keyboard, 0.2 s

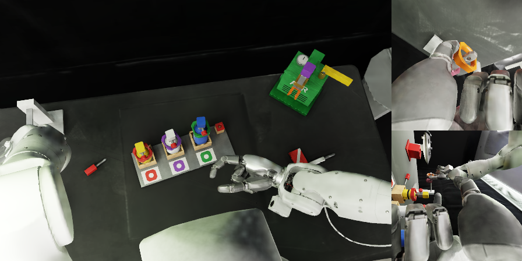R 55 855 165, -91 -1 -42, 35 -58 -74, 38, tips -54 -71 200, -51 -118 200, -27 -76 100, -7 -79 93, 14 -82 84. L -427 904 235, -1 100 0, -99 -1 -17, 43, tips -50 69 197, -49 124 198, -26 77 98, -6 78 94, 16 80 88. Camera 1028, 0 94 33, 100 0 0

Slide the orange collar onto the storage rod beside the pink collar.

R> z2 L> w2 x43
